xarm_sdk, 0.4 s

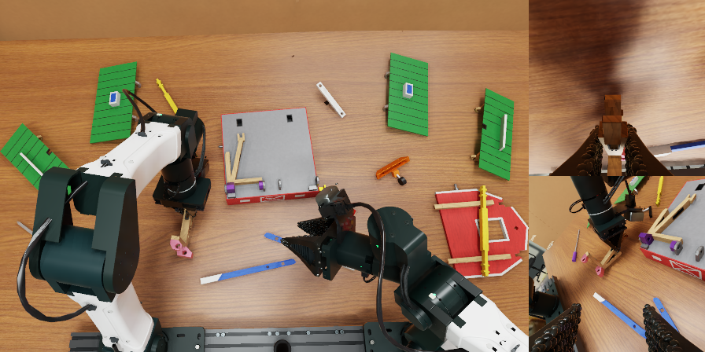R 186 -22 174, 36 81 -45, 62 -57 -54, 47. L 266 197 39, -31 4 -95, -18 -98 2, 16. Camera 67 33 789, 35 0 -94, -2 -100 0
right.set_servo_cartesian([186.0, -22.3, 173.9, -130.2, -45.3, 7.0])
right.set_gripper_position(409)
left.set_servo_cartesian([266.3, 197.0, 38.7, 178.9, 18.0, -10.8])
left.set_gripper_position(135)

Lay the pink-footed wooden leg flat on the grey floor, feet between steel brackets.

right.set_servo_cartesian([183.9, 14.5, 187.5, -149.7, -48.7, 36.4])
right.set_gripper_position(255)
left.set_servo_cartesian([248.4, 154.3, 80.2, 156.6, 17.0, -15.4])
left.set_gripper_position(0)
